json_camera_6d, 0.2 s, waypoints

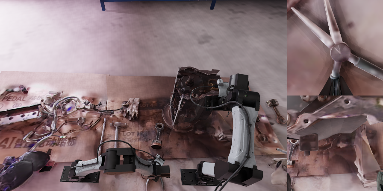R 353 45 771, 3 14 99, 100 0 -3, 98. L 57 495 1015, 8 45 89, 82 48 -32, 7. Camera 1134, -2 -57 -82
{"right": {"position": [0.353, 0.045, 0.771], "rotation": [0.004, -0.990, 0.139, 1.000, 0.000, -0.027], "gripper": 0.098}, "left": {"position": [0.057, 0.495, 1.015], "rotation": [0.567, -0.754, 0.331, 0.820, 0.476, -0.317], "gripper": 0.007}}

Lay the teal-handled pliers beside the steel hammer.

{"right": {"position": [0.353, 0.045, 0.771], "rotation": [0.004, -0.990, 0.139, 1.000, 0.000, -0.027], "gripper": 0.098}, "left": {"position": [0.062, 0.487, 1.021], "rotation": [0.705, -0.668, 0.239, 0.695, 0.583, -0.420], "gripper": 0.000}}
